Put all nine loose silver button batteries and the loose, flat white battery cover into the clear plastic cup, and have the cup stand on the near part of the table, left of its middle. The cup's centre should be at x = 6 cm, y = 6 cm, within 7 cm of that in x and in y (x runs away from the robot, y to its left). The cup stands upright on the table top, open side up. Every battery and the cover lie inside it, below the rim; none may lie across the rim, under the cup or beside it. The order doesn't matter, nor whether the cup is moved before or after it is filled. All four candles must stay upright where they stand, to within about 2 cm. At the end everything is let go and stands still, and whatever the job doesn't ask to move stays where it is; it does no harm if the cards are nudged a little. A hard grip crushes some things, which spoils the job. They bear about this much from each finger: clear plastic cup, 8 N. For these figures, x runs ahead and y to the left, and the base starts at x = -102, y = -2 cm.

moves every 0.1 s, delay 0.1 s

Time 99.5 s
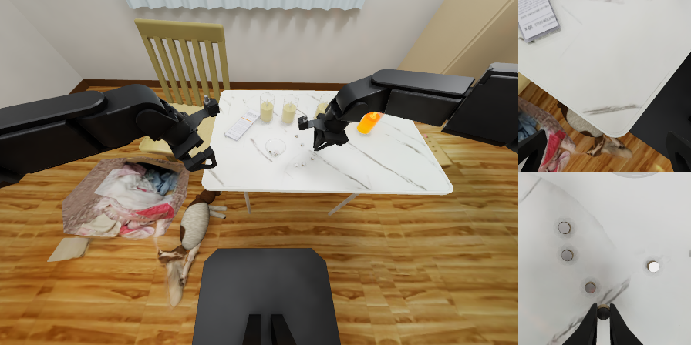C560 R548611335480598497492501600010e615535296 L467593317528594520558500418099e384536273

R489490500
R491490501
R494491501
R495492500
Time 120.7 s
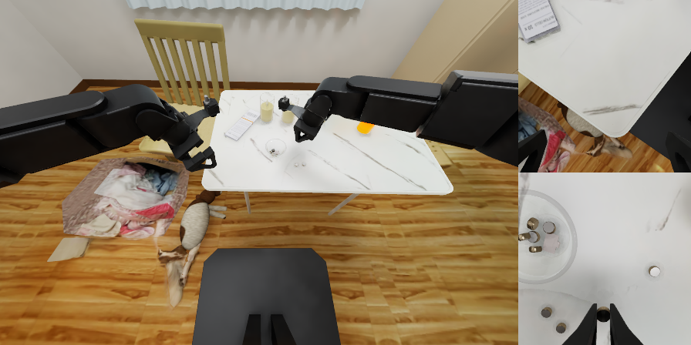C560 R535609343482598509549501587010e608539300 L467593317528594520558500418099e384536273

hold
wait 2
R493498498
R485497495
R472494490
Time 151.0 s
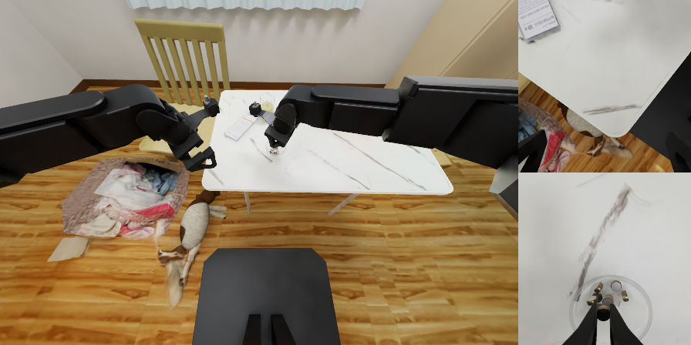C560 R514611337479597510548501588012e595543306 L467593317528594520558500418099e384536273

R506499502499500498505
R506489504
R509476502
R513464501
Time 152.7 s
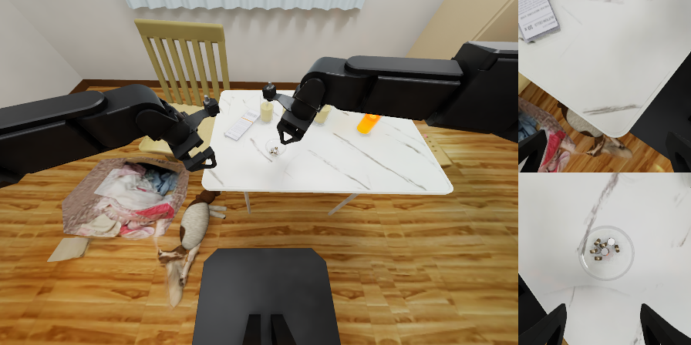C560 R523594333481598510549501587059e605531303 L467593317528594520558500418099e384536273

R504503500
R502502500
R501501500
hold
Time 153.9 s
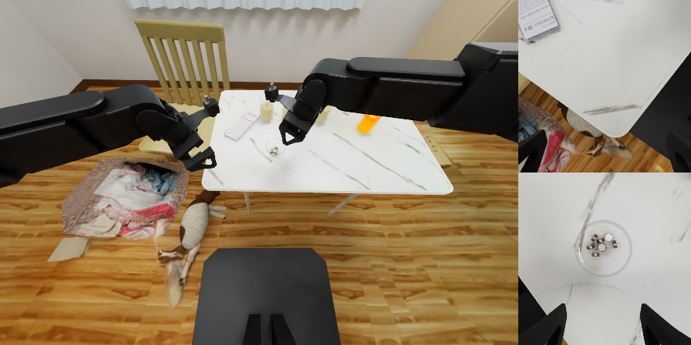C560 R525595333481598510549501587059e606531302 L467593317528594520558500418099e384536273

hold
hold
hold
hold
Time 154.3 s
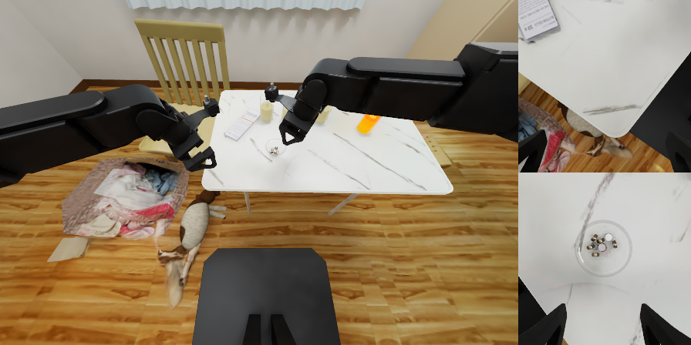C560 R525595333481598510549501587059e606531302 L467593317528594520558500418099e384536273

done
